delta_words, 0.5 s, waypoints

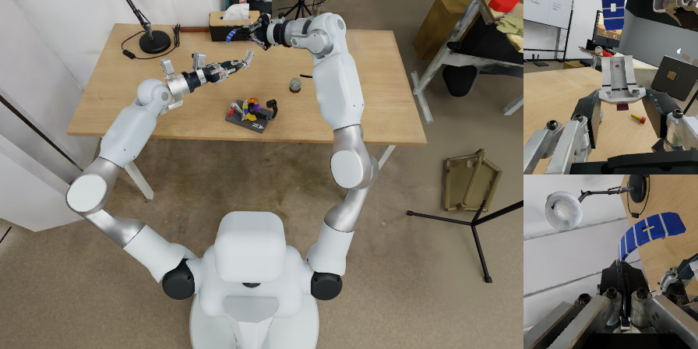R -70 550 803, -82 31 47, 18 94 -29, 3. L -74 646 773, 88 0 48, 45 -35 -82, 38. Camera 877, 1 88 48, 100 -1 0

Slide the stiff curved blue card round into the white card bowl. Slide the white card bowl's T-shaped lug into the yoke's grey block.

R down 13 near 6 tipaway 0 close 3 L right 0 tipaway 0 close 11
